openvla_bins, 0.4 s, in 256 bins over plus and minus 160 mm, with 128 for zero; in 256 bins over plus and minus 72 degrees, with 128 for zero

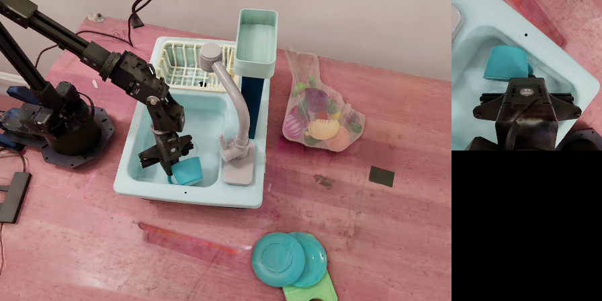R -105 25 637, 1 71 70, -86 36 -36, 4. Camera 663, 0 -50 -87

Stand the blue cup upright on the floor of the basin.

131 119 134 140 132 134 0
